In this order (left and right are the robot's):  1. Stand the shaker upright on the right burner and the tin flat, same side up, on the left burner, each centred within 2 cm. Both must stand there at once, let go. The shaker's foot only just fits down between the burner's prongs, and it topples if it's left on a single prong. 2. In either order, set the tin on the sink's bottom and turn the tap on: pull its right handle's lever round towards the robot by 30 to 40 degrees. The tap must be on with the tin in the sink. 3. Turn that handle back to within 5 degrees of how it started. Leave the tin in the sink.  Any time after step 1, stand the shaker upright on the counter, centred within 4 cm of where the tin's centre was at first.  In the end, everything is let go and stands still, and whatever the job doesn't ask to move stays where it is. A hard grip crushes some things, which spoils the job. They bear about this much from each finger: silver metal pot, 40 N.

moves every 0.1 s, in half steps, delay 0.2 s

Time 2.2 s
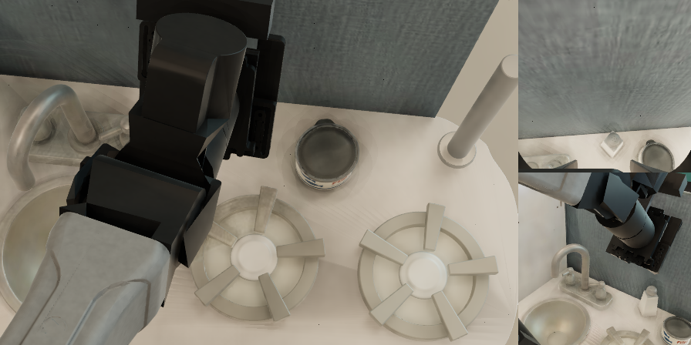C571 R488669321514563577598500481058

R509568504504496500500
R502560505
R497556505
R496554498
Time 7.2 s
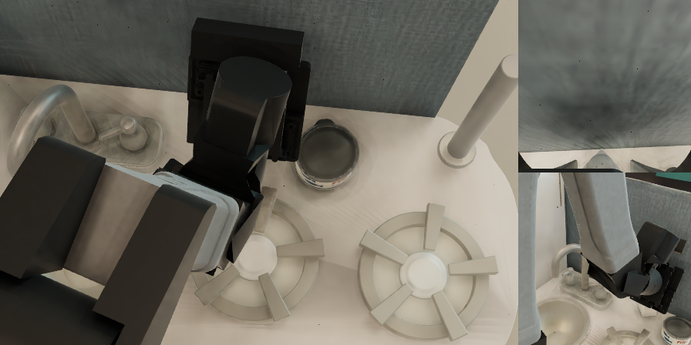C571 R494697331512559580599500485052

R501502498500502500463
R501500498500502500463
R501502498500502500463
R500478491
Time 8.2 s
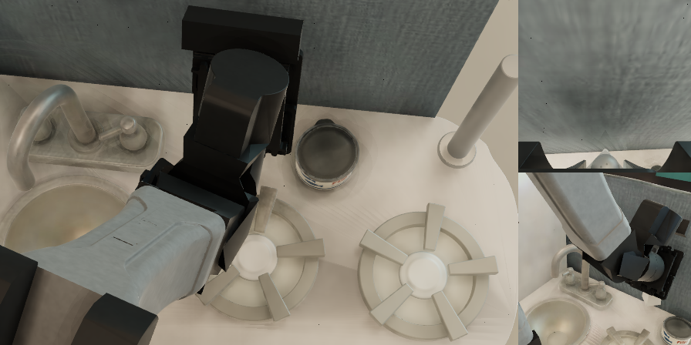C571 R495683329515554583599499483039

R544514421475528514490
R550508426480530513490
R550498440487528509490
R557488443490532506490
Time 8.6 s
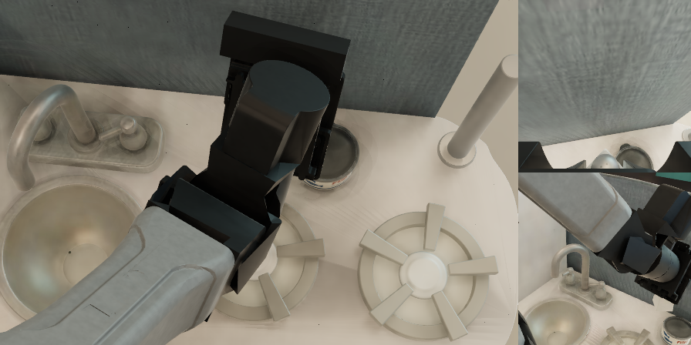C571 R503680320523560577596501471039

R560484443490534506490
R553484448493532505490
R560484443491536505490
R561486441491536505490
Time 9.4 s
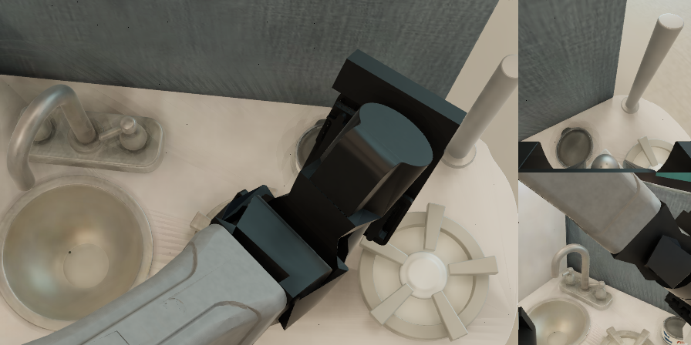C571 R521678307542566562582501443039

R553518442491530509490
R544528443491524509490
R538530450492522507490
R534526463496514504490
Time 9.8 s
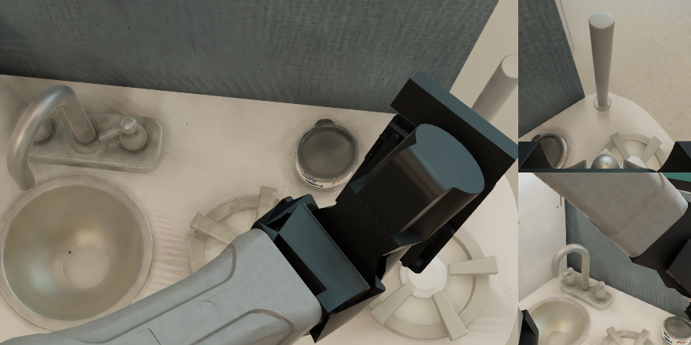C571 R530678300549569553573501432039

R530518475498508499490
R529516481
R526512484501502494490
R518506491503500495490
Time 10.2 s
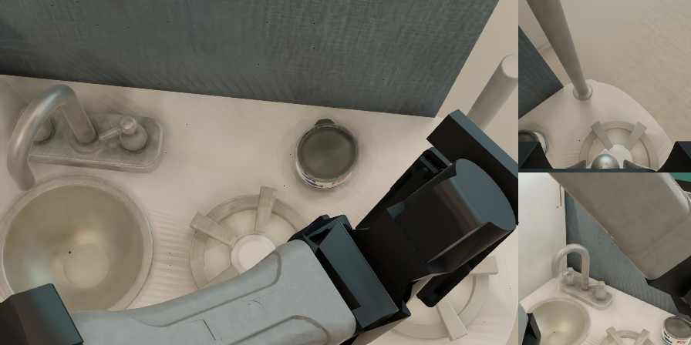C571 R534684294549574546568501426039

R513508491
R509514491
R505518489
R504520488
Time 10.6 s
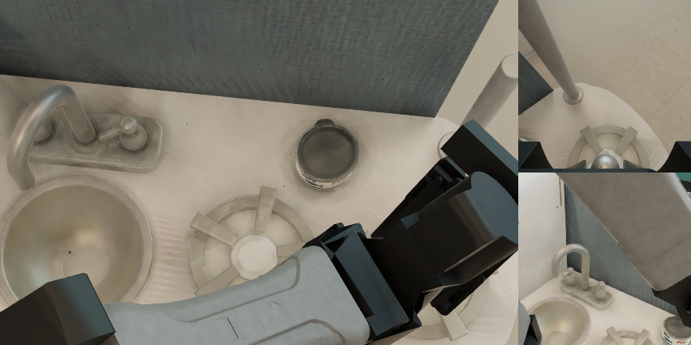C571 R538685293551572546567500426039

R502518487
R496516489
R492514489
R488512492
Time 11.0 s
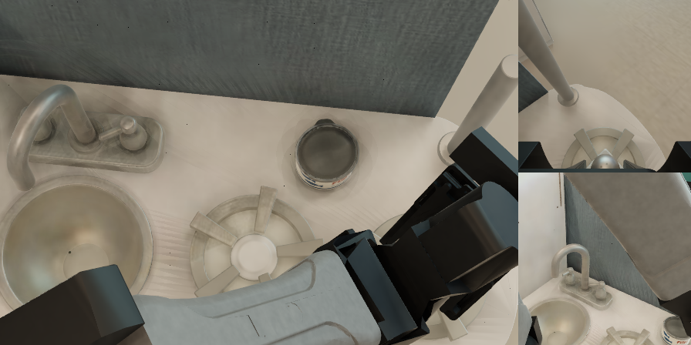C571 R540687292552572546567500425039

R488514492
R487514489
R487514489
R488514492
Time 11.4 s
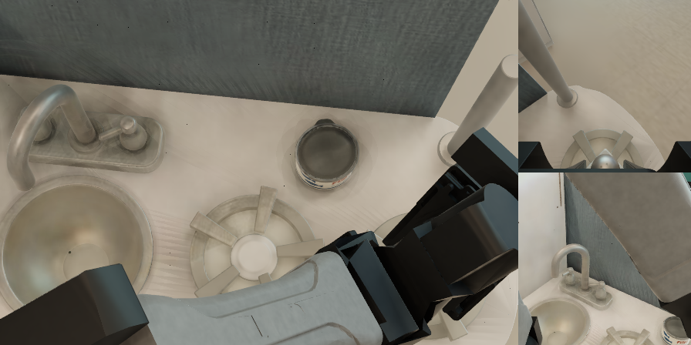C571 R540687292552571547567500426039

R494508495
R498502499
hold
hold
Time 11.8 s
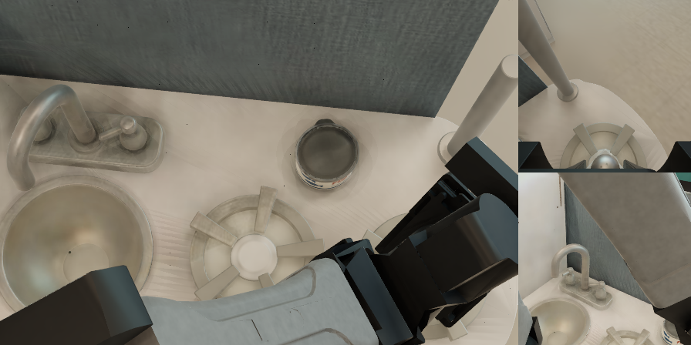C571 R539688291551572547567501426039

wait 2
R497504501500498500490
R496510504500494500490
R497514505
R498516504
R501512503
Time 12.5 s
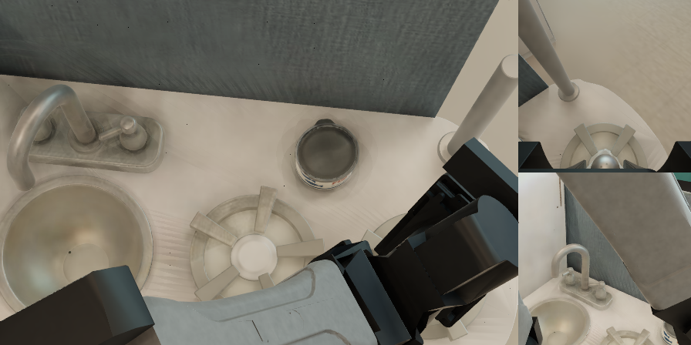C571 R539689291550572548568501427039

R501510503
R503504504
R501502503
hold
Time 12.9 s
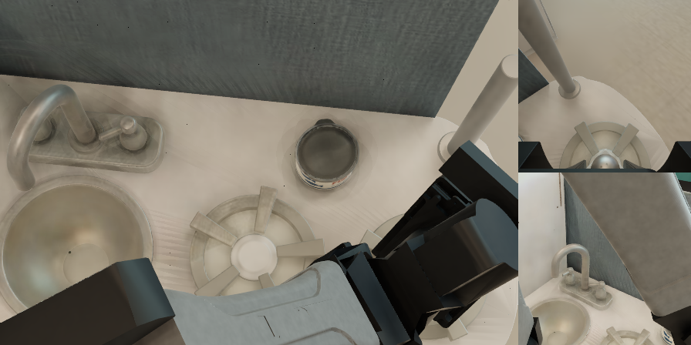C571 R538691291550572548569501428039

hold
hold
hold
R501504503
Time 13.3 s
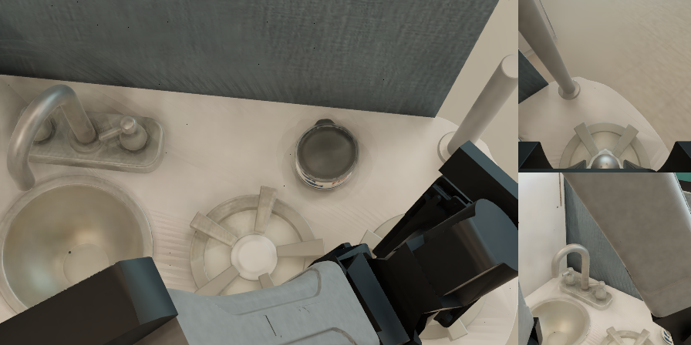C571 R539691291550572548569501428039

R502506505
R504506506
R505504507
R507504504
R507502504
R507502504
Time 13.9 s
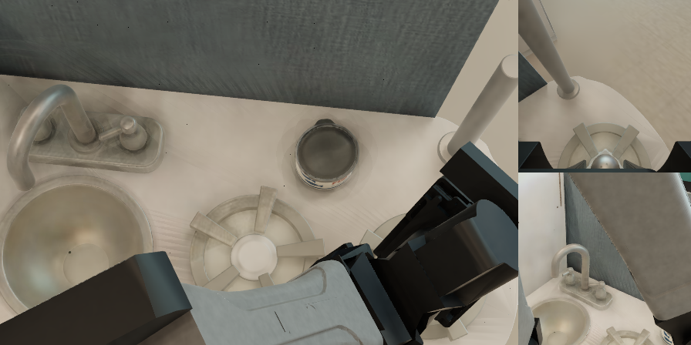C571 R539692292550572548569501428039

R505504503
R504504500503502495490
R501502498506502492490
R497502496511500487490
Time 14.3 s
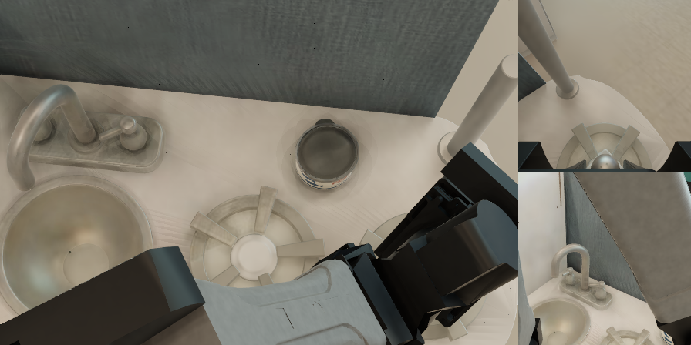C571 R539693292550572548569501428039

R496500498514500485490
R496500496514500485490
R500500500500500500490
R500500500500500500490
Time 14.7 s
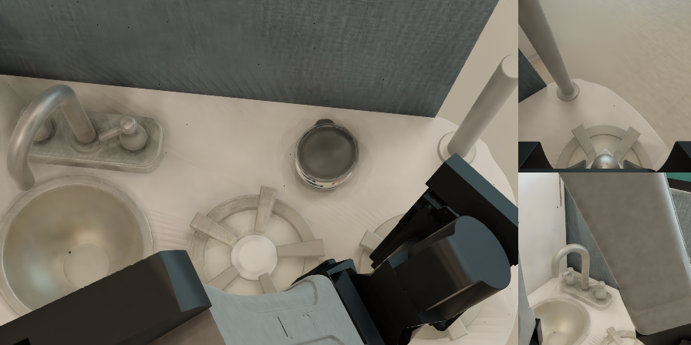C571 R539694292554566552570500428039

hold
hold
hold
R500500500499500502537
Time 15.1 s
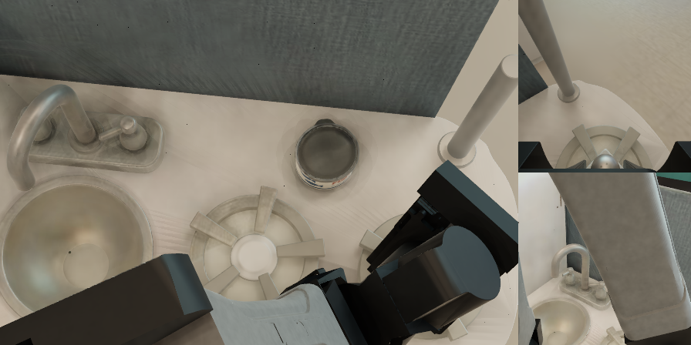C571 R539694292555564554570500428039

R500500500499500502537
R500500500499500502535
R500500500499500502515
hold
hold
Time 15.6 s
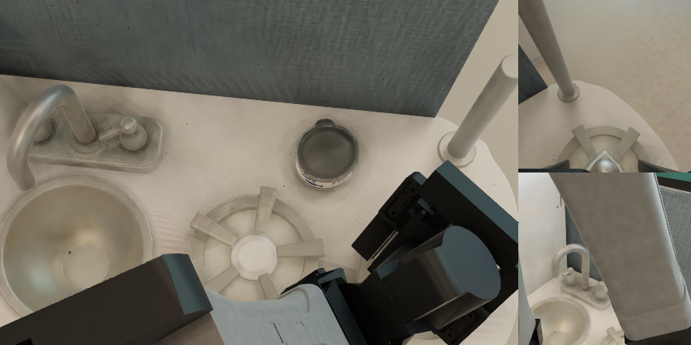C571 R539694292555564554570500428076

hold
R504496502
R492478489
R479458479
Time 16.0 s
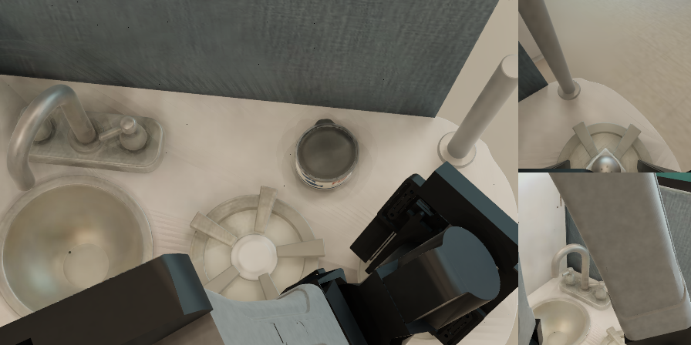C571 R538695291555565553570500428074

R449440481498492499500
R423434489497482501500
R398466508492470507500
R382502522488464516500
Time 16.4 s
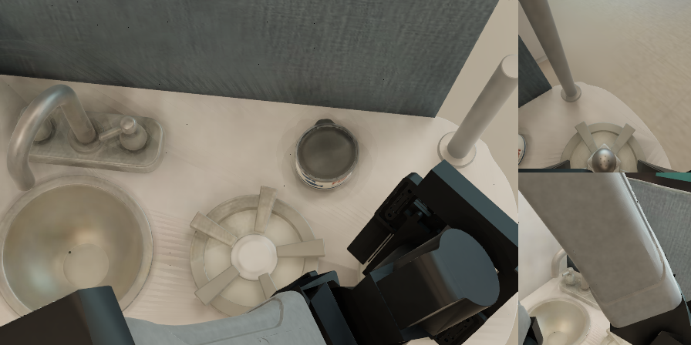C571 R537687290556563554570498429074

R389528525485466522500
R395532524486468520500
R403522525486468515500
R416512525490470511500
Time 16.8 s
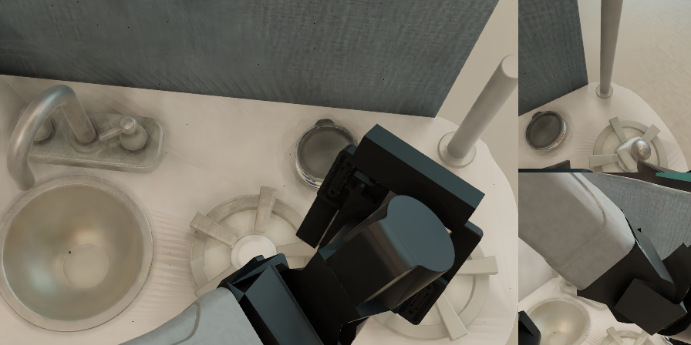C571 R524682294545566561581498441074

R433518536492474507500
R455522542493480505500
R468522547495484502500
R494520544498494499500
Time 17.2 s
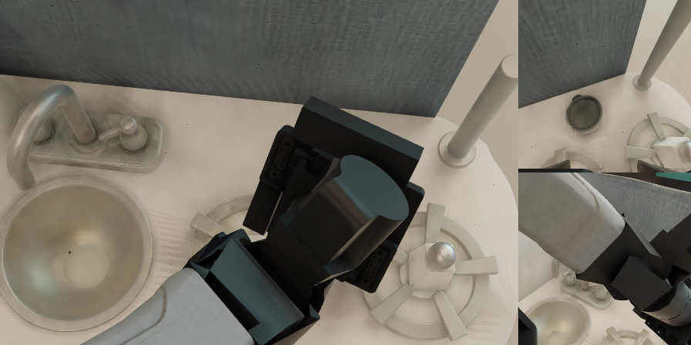C571 R511684300530571563590501456074

R519506543505502494500
R534498544510508489500
R536492545511508487500
R530488539511506487500
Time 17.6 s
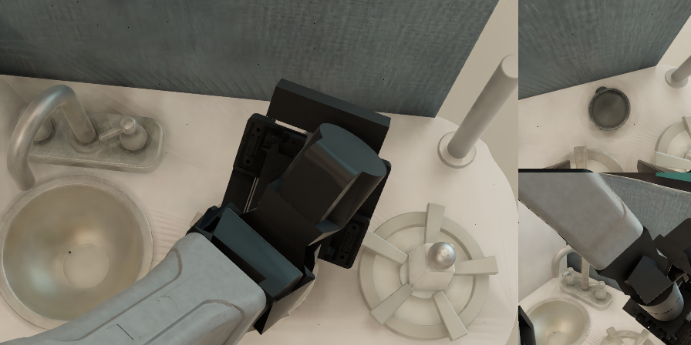C571 R506690304520576561593504464074

R529488537510506489500
R529490532510506489500
R527494531509506491500
R525494530509506491500
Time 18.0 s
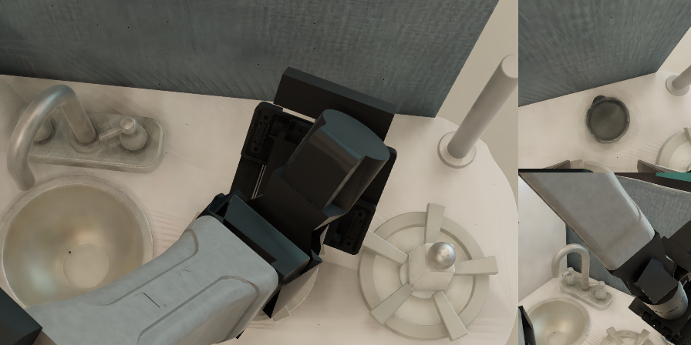C571 R507691307521576562593503464074

R522492531509506491500
R522488529509506491500
R522486524509506491500
R520486519509506491500
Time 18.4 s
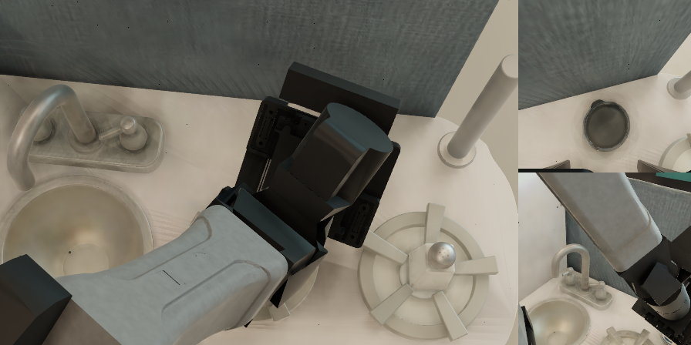C571 R508693309521576562593503463074

R519486516507506490500
R517486515506506492500
R515488514506506492500
R513488513505504494500
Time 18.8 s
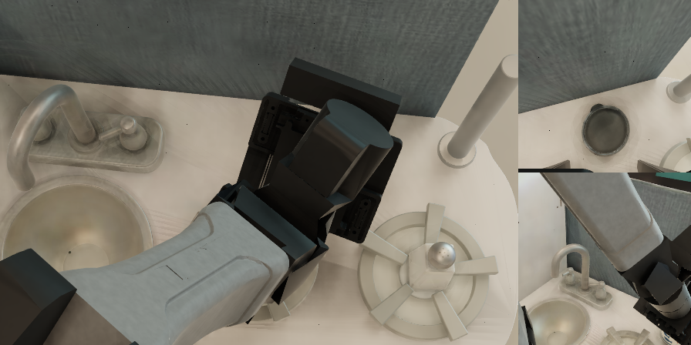C571 R509693310523575562593503463074

R511492510504502496500
R506496505
hold
hold
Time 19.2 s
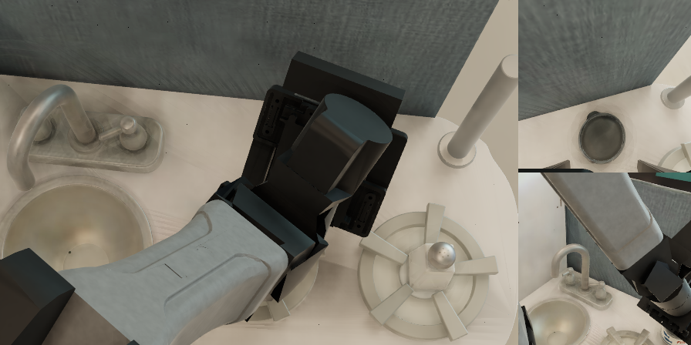C571 R511691312526573564592501462074

hold
hold
R504514511
R506524523
R508524524
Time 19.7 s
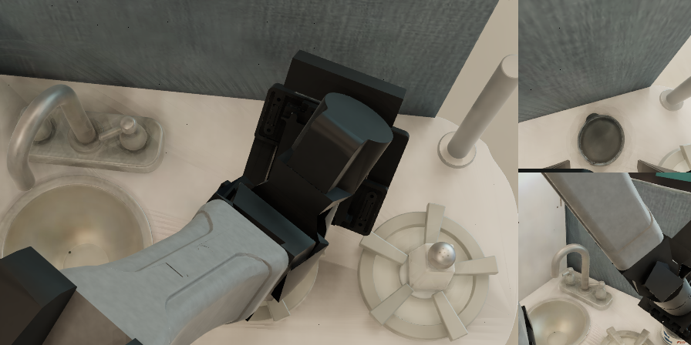C571 R511692312526572564592501461074

R508518524
R512510526
R514510527
R509510522
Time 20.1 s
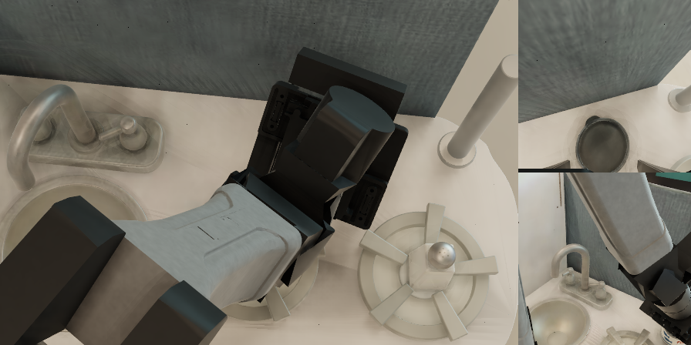C571 R512696315525574563592502462074

R506506514
R506504514
R506506514
R505508516
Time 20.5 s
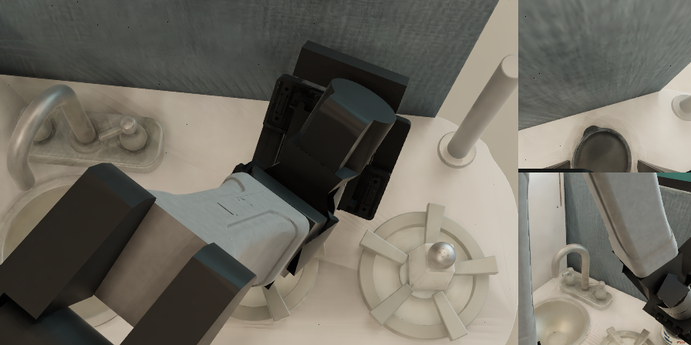C571 R513699318525573563592501462074

R505510513
R502506510
R502502505
R501498503
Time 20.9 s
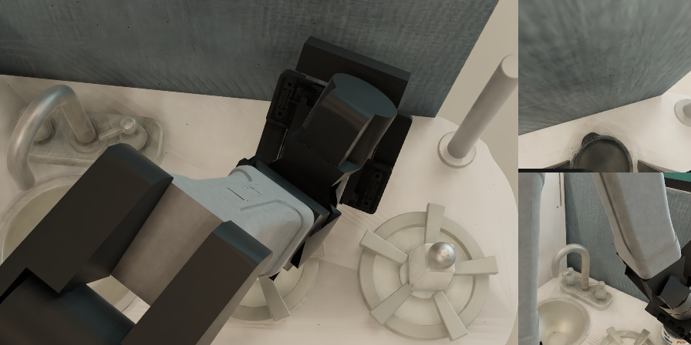C571 R514700319525573563592501462074

hold
hold
hold
R499500502500502500494
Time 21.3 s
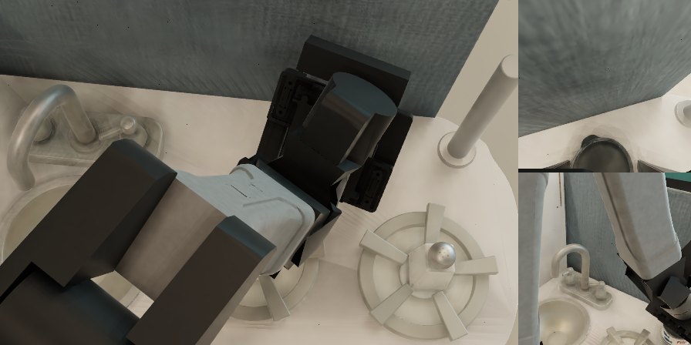C571 R514700320526573564592501462074

R499500502500502500494
R500500500500500500488
R500500500500500500488
R501500498500500500488
R501500498500500500490
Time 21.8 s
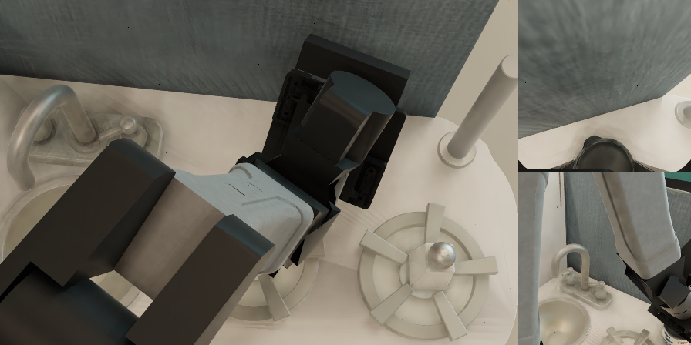C571 R514700320526572564592501461062

R501500498500500500490
R501500498500500500494
R501500498500500500494
R500476496499500502494
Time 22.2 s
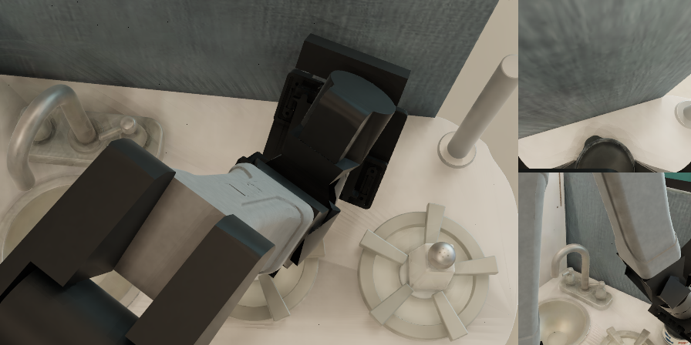C571 R514700320526572564592501461061

R501454494497500501504
R485428477497492501500
R471412459499484502500
R452440434496474503500
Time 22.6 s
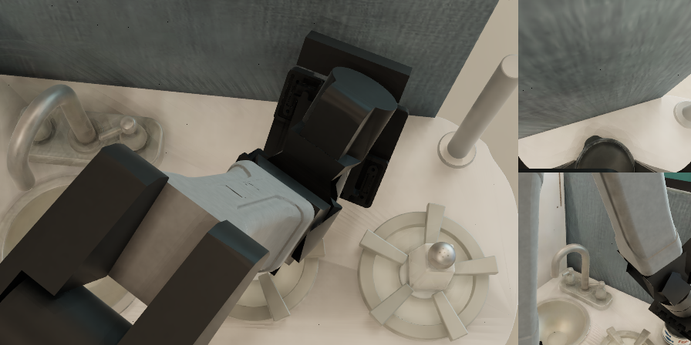C571 R514697320526573564592501461061

R436480417493466505500
R424520411486462511500
R408542403482460513500
R410540411484460514500
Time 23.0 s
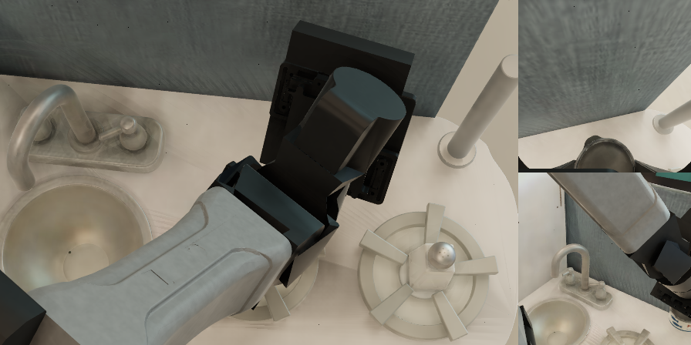C571 R513683315526567569595497468061

R419528424490464511500
R431526437493472510500
R436530444493476510500
R441532448493482510500
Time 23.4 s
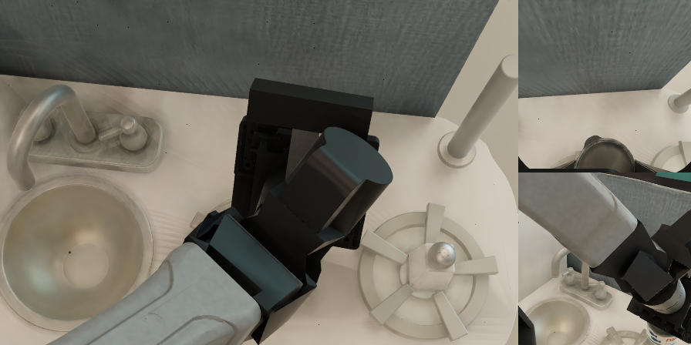C571 R505685305515571569598497482061

R445530453493484510500
R453526463495488511500
R458526468495490511500
R460526469495492511500
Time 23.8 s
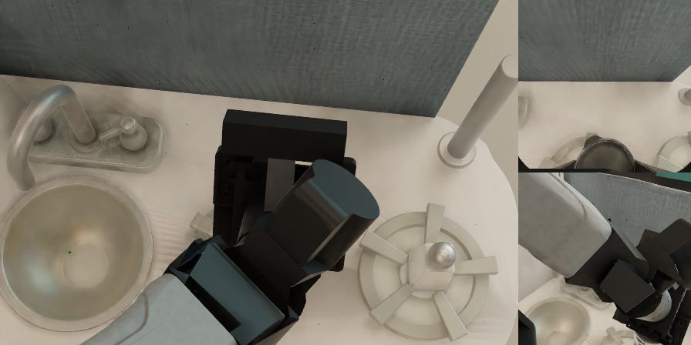C571 R501687299511571569599497488061

R459528466495492511500
R459528466496494509500
R461528467496494509500
R462524472496494509500
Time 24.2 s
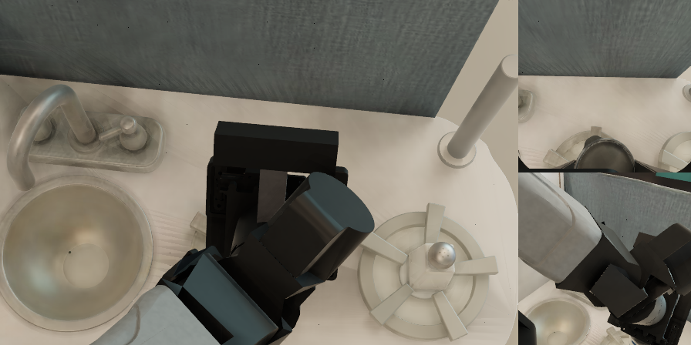C571 R499687297509571569599498489061

R467522477496494509500
R470520480496494509500
R470520480496494509500
R470520480496494509500
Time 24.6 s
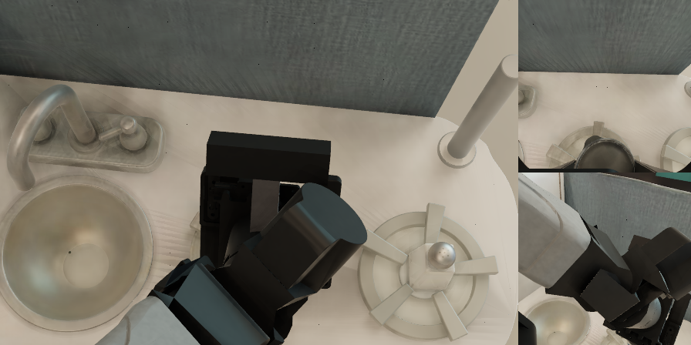C571 R498688296509571569599497489061

R470520480495494511500
R473518482496496509500
R483512489496498507500
R491504496
hold
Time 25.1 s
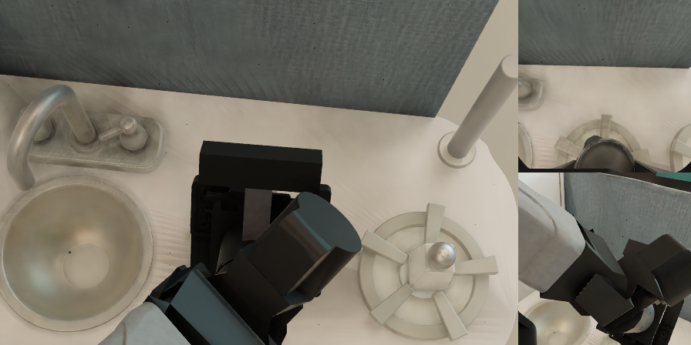C571 R495690294506573568600501491061

hold
R504498502
R504498502
R504498502
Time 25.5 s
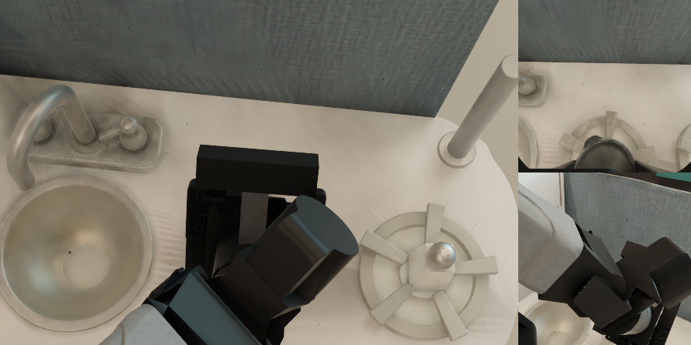C571 R494691293504574568600502491061

R504498502
R504498502
R504498502
R504498502
R504498502
R504498502
R503498504
R503498504
R503498504
R503498504
R503498504
R500504504
R499510506
R500512504501500498500
R497520501
R495524497
R495526497
R495524497
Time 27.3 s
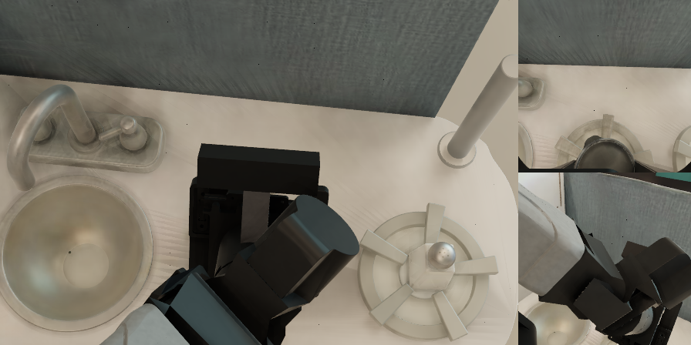C571 R495691294505572569600501492061

R496518498
R496512498
R496510498
R495510497
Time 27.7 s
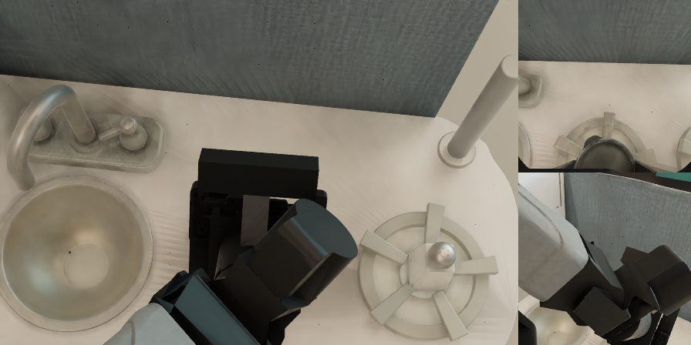C571 R495693294505573569600501492061

R493510496
R494510495
R496508496
R499504497
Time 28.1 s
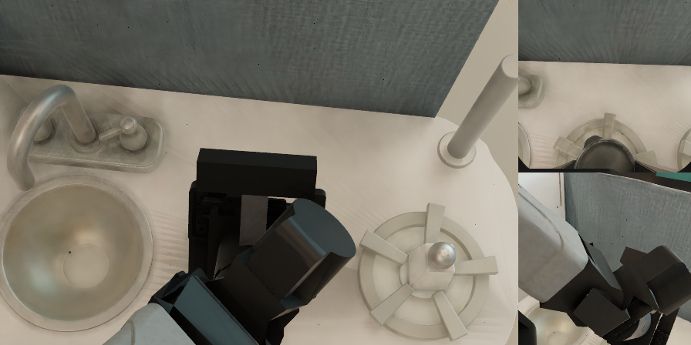C571 R494694294505572569600501492061

hold
hold
hold
hold
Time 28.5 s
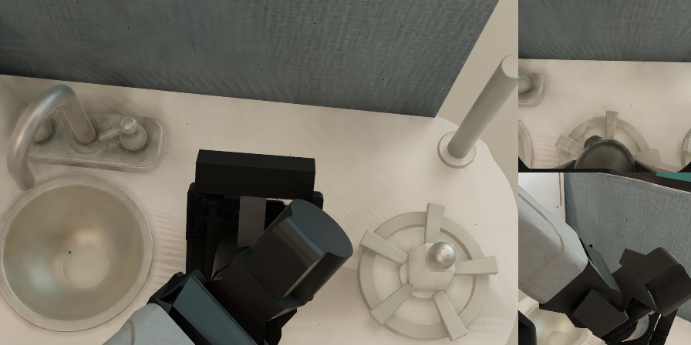C571 R494694294505573568600501492061

hold
R500500500501500498515
R500500500501500498515
R500500500500500500511
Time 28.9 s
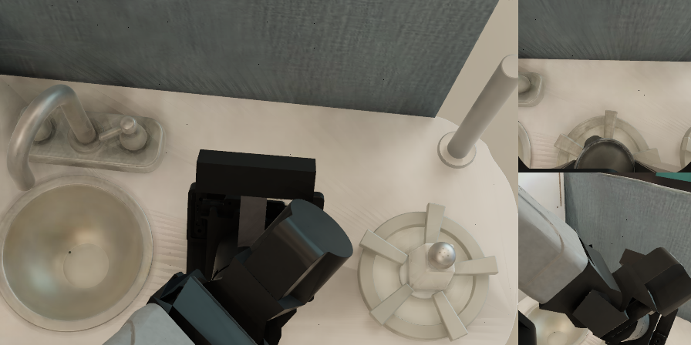C571 R494694294505573568600501491062

hold
hold
hold
hold
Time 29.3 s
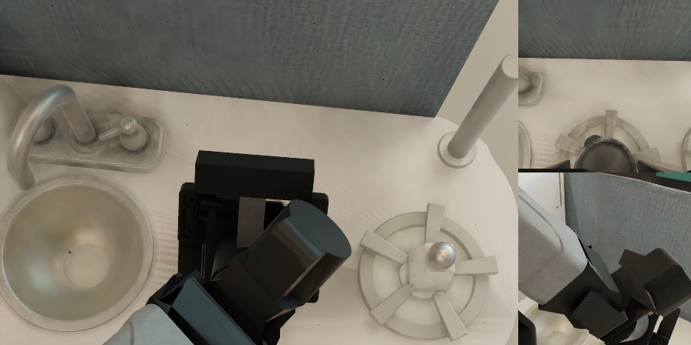C571 R494695294505573568600501491074

hold
R501470494
R499444488499500502500
R516414477
R532400467501498503500
R546434460502494505500
R545474460503488508500
